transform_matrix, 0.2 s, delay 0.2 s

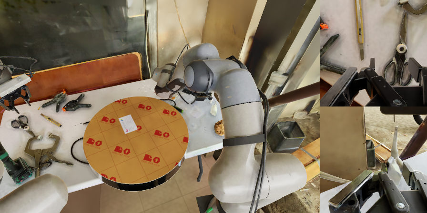R 589 -438 51, -33 -88 -33, -94 35 0, 31. L 596 533 120, -10 -10 -99, -73 68 1, 57. Camera -187 -10 865, 67 -12 -73, -17 -99 0
right matrix: -0.112 -0.938 -0.327 0.589 -0.315 0.346 -0.884 -0.438 0.943 0.004 -0.334 0.051; gripper: 0.031
left matrix: -0.677 -0.729 -0.101 0.596 -0.722 0.685 -0.098 0.533 0.141 0.007 -0.990 0.120; gripper: 0.057

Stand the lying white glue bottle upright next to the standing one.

right matrix: -0.118 -0.939 -0.324 0.590 -0.318 0.345 -0.883 -0.438 0.941 -0.002 -0.339 0.046; gripper: 0.005
left matrix: -0.676 -0.730 -0.101 0.596 -0.724 0.683 -0.097 0.533 0.140 0.008 -0.990 0.120; gripper: 0.056
